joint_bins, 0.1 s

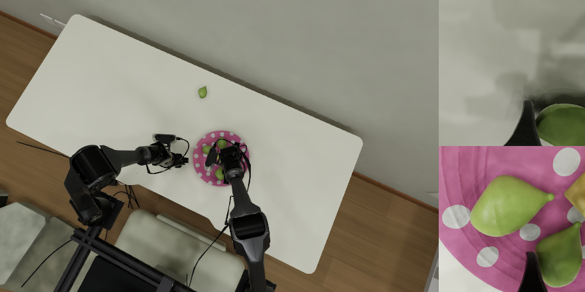R joints 39 140 -99 -7 57 -58, 356 -46 26, -1 -12 -99, 98 19 -3, 46. L joints -25 116 -47 6 25 -57, 257 188 17, -1 2 -100, 42 -91 -2, 59. Camera 234 -54 1097, 16 8 -98, 46 -89 0

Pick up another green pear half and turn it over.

127 119 128 133 137 130 118 128 126 128 128 130 128 118
